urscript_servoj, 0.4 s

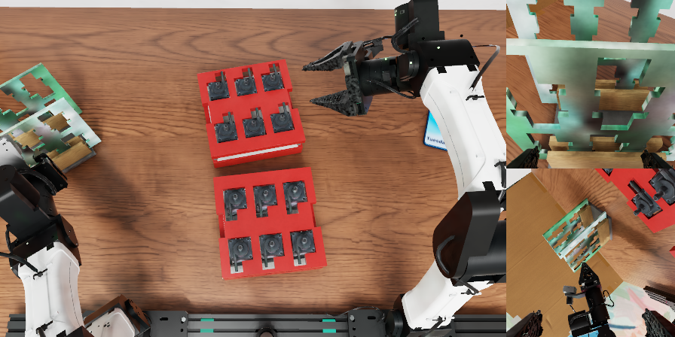R joints 4 108 95 -55 -60 60, 403 -77 258, 13 87 -47, -62 -30 -72, 56. L joints 34 66 26 11 0 -1, 294 447 172, 73 50 -46, 56 -83 0, 53. Camera 31 31 903, 32 0 -95, -1 -100 0
servoj([0.0670, 1.8767, 1.6595, -0.9670, -1.0524, 1.0398]) # right
rq_move(105) # right
servoj([0.5977, 1.1442, 0.4604, 0.1952, 0.0051, -0.0201]) # left
rq_move(113) # left

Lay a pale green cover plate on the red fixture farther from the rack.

rq_move(108) # right
servoj([0.6057, 1.1399, 0.4827, 0.1832, -0.0009, -0.0261]) # left
rq_move(116) # left
